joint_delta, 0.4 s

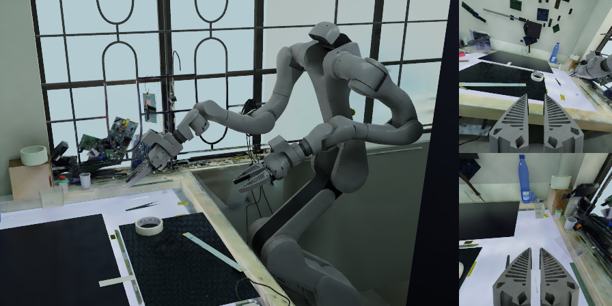R joints -47 8 -10 -92 20 -63 -34, 732 -111 72, 76 -6 -64, -9 -100 -1, 21. L joints 126 -3 4 -160 -9 41 3, 401 179 132, 90 -8 -44, 1 -98 21, 41. Camera 955 1633 814, -31 -89 -34, -94 33 0

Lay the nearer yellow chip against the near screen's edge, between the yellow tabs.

R579461494556553501505501 L403524569545546566540501
